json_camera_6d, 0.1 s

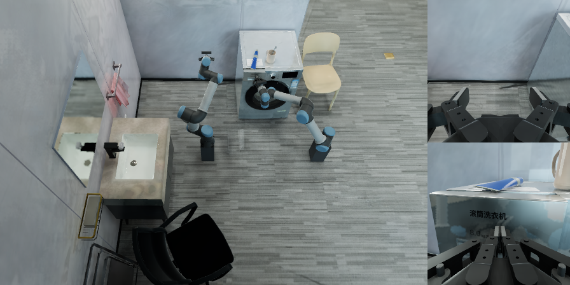R 421 -635 3286, -22 -78 59, 98 -19 11, 1. L -65 -786 3145, 0 -33 94, 100 0 0, 85. Camera 3286, 0 -51 -86
{"right": {"position": [0.421, -0.635, 3.286], "rotation": [-0.028, -0.598, -0.801, 0.976, -0.189, 0.107], "gripper": 0.001}, "left": {"position": [-0.065, -0.786, 3.145], "rotation": [-0.001, -0.944, -0.329, 1.000, -0.002, 0.000], "gripper": 0.085}}

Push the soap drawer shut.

{"right": {"position": [0.421, -0.639, 3.288], "rotation": [-0.027, -0.597, -0.802, 0.976, -0.188, 0.108], "gripper": 0.000}, "left": {"position": [-0.065, -0.786, 3.146], "rotation": [-0.001, -0.944, -0.330, 1.000, -0.001, -0.001], "gripper": 0.085}}
